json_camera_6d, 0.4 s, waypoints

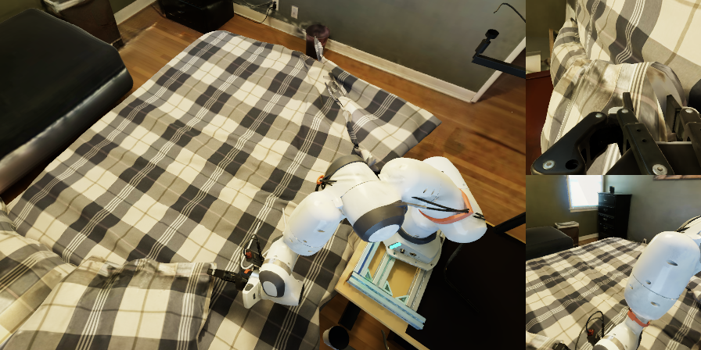R -185 363 1038, -91 -7 42, 35 45 82, 33. Camera 1203, 0 -51 -86
{"arm": {"position": [-0.185, 0.363, 1.038], "rotation": [0.243, -0.891, 0.384, 0.347, 0.450, 0.823], "gripper": 0.033}}

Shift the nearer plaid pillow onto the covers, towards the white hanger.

{"arm": {"position": [-0.196, 0.374, 1.061], "rotation": [0.240, -0.875, 0.421, 0.321, 0.481, 0.816], "gripper": 0.048}}
